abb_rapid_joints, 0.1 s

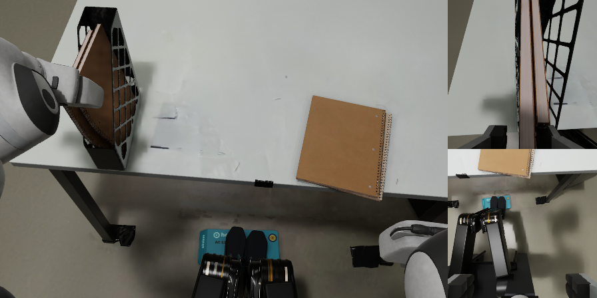R joints -1 -42 0 -150 0 109 44, 333 -256 319, 3 0 -100, 0 -100 0, 77. L joints -18 5 35 -124 -26 149 79, 593 412 246, 42 -6 -91, 0 -100 7, 25. Camera 137 26 887, 52 7 -85, 14 -99 0
T_ROB_R: MoveAbsJ [-1.0,-42.1,-0.2,-149.7,-0.1,108.9,43.9], vmax, fine, tool0;
T_ROB_R: g_MoveTo 77.5;
T_ROB_L: MoveAbsJ [-18.2,5.3,34.7,-124.2,-25.5,148.9,79.4], vmax, fine, tool0;
T_ROB_L: g_MoveTo 24.7;

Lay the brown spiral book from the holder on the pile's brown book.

T_ROB_L: MoveAbsJ [-18.1,5.4,34.7,-123.6,-25.6,148.0,79.3], vmax, fine, tool0;
T_ROB_L: g_MoveTo 27.2;
